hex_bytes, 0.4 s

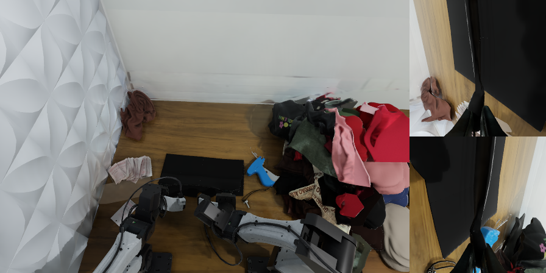R 87 857 332, 12 55 82, -2 -83 56, 9. L -149 860 360, 13 58 80, -9 81 -58, 9. Camera 932, 1 82 57, 100 -1 0

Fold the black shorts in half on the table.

80080074F878806805B1C7F77FF74A77C7F680DB16
